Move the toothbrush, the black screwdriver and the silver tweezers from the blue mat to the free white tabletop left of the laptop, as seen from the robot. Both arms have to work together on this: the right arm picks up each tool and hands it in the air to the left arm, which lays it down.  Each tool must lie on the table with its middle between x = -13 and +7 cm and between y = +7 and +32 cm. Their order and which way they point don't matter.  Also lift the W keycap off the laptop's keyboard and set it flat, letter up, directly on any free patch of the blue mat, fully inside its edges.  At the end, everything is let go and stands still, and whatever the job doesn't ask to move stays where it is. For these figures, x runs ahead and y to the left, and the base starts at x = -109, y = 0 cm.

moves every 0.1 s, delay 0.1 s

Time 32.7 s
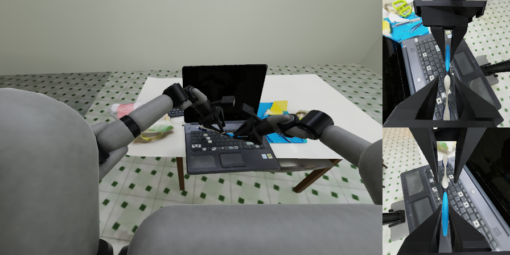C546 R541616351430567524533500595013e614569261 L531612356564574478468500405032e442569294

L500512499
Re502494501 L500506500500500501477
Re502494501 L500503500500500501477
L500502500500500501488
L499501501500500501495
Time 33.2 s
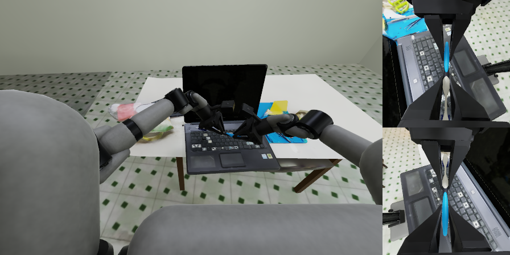C546 R541616352430567524532500595013e615568262 L531616355564574478468499405013e443570294

L499502501
L498502500
R499500499500500500514 L498502500500500501504
R499500499500500500514 L498502500
R499500499500500500513 L498502501
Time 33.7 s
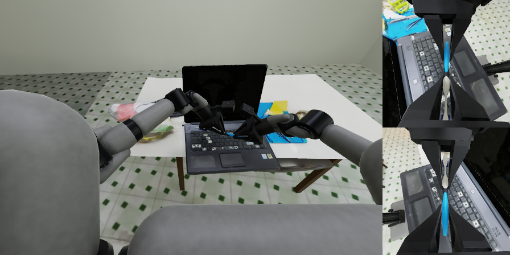C546 R541616352430567524532501595019e615568262 L532616355564574478468499405013e444570294

L498502501
L498501500
hold
hold
R505496499 L491501502
R509491498 L484501504501499500500
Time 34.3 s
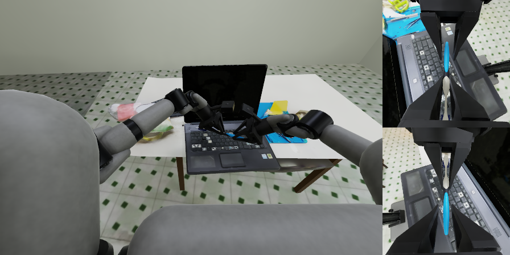C546 R541616351430567523532501595026e615567262 L531617355564574478468499405013e443570293

R518489500501504500500 L472501503502496500500
R524492501500507500500 L462500503502492500500
R524497500499507500500 L464500500502492500500
R523502502499508500500e507482495 L464501497502490501500
R523505505499510500500e506484496 L463501493503488500500
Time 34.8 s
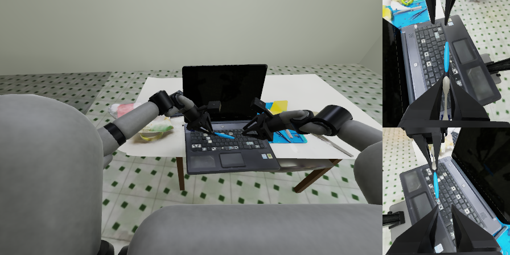C546 R550611353432566530540500592026e619561259 L518616356565574486476502403013e434569287

R527508508499512499500 L460502492503486500500
R520507506499508499500 L471505495501490501500
R519506506499508499500 L473504493501491501500
R523505508499510500500 L470499493503489500500
R530507510499513500500 L459501492503486501500
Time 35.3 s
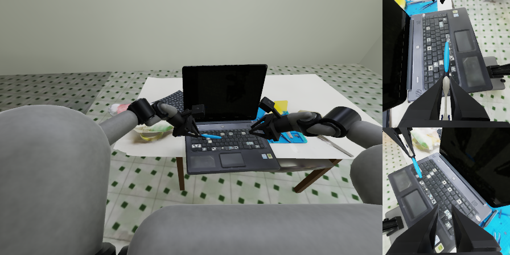C546 R558612356437567540554500584026e621557257 L505616352568574501493508401013e422567276

R520507505499508500500 L470505494501491502500
R519507505499509500500 L474504492501492501500
R525506509500512500500 L471499492503489500500
R533507512500514499500e501496499 L459501491504486501500
R521507505499509499500e501496500 L472505492501492502500
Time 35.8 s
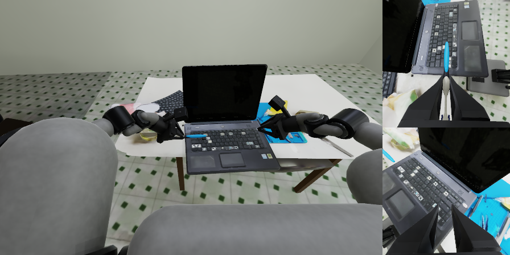C546 R570613361446566551569500573026e621556256 L489616350566573518513513402013e413559265

R520505505499508500500 L475506494501493501500
R523505508499511500500 L471503498502490500500
R530507510499513499500 L461506499502488501500
R529506510499513500500 L463510503501490502500
R528505510500513501500 L465512508500491501500e498488498
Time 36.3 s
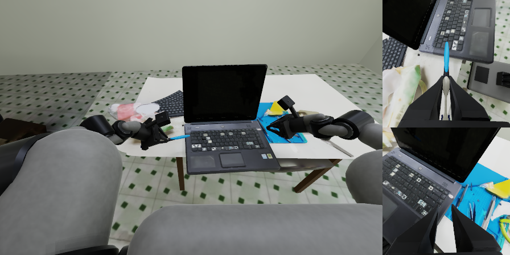C546 R581616365456568559580499560026e621556255 L474619348561573531529516406013e407549258

R528506510500513501500 L464513513500490501500
R531507511500515501500 L471516510500492501500
R535507513499517500500 L479517510501494500500
R528504511499514500500 L485515508500496500500
R527502512500513501500 L493512505
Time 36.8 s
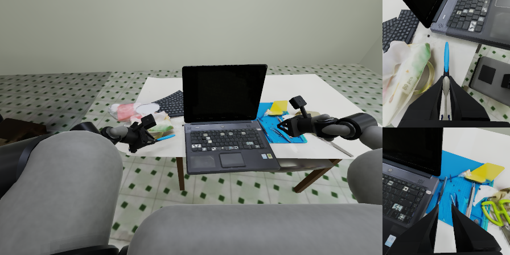C546 R596619370472568568592499538026e620561256 L460626352556573539542516410013e407548258

R531504513501515501500 L498508505
R525505509500512501500 L499505503
R518505508500510501500 L500502502
R520506509500510501500
R523507508499511501500
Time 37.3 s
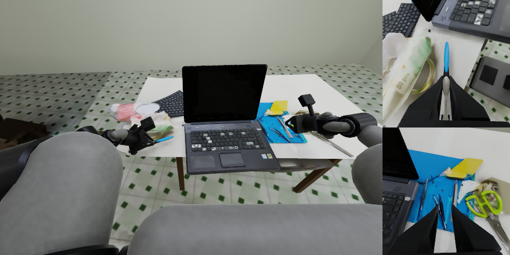C546 R608620375486567573598499519026e618565258 L459630353555573540543516411013e408552258

R511505504499506501500
R505506503500503500500
R504510503500502500500
R506513502500503500500
R504510502
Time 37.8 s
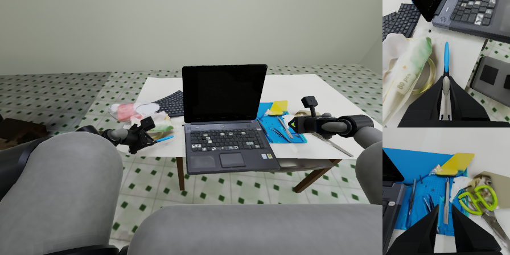C546 R613624377492568573599500510026e616568260 L459629354555573540543516411013e408552258

R504506503501502500500
R503505502
R502506502
R501507502e495509501
R501508501e495509500
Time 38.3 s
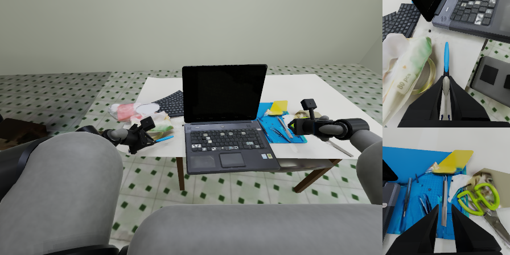C546 R614627377494567574600499508026e614570260 L459629354555573540543516411013e408552258

R499505500
R501505498
R501504498
R501504498
R501504498
R501504498
R501503499
R500503499
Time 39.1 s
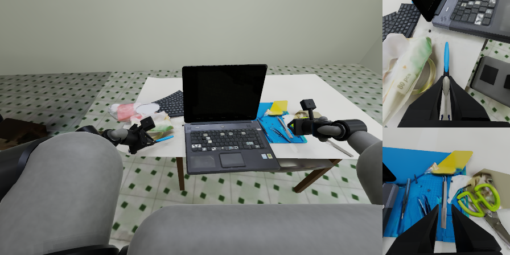C546 R614627378495567574600499508026e614572260 L459629354555573540543516411013e408552258

R500502499
R500502499
R500502499
R500502499
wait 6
R500502500 L500502499
R500504499500501500500 L499505499
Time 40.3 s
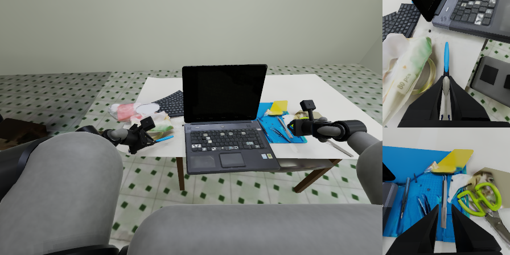C546 R614628378494567574600499508026e613572260 L459630354555573540542516411013e408553258

R498509499 L499510499
R498511499500502500500 L500512499
R498510498 L501509499
R498508499 L502506500
R500507500 L501505501
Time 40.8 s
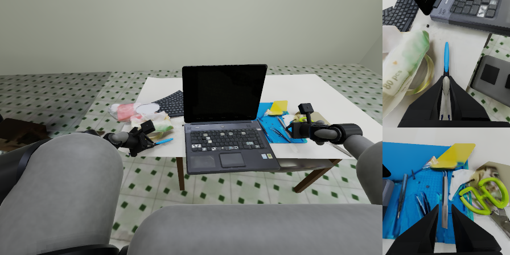C546 R614632377495568573600500507026e612574260 L458634354555573540543516411013e409556258

R499508501 L502505501
R498507501 L501505501
R498505501 L501504501
R499503502 L500504501
R499501502 L500503500
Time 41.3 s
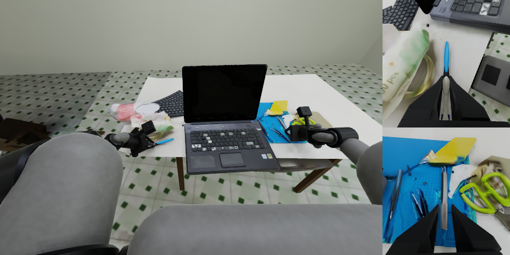C546 R614636377496568573600499506026e611576260 L458635355556573540542517411013e409558258

R498501501 L499502499
R498502500 L499502499
R498502500 L499502499
R498501500 L499502499
L499502499
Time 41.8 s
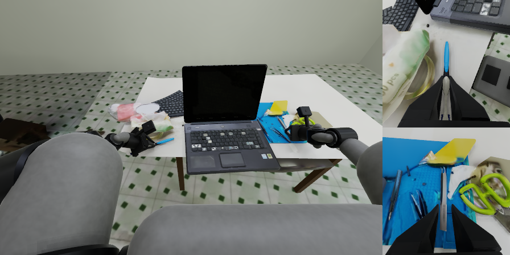C546 R614636377496567574600499505026e611576261 L458635355556573540542517411013e410559258

L499502499
L500502499
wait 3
R498500500500500500481 L499501499500500500514
R497500500500500500481 L499501499500500500510
R499500500500500500491 L500500499500499500507
R499500500 L501498500
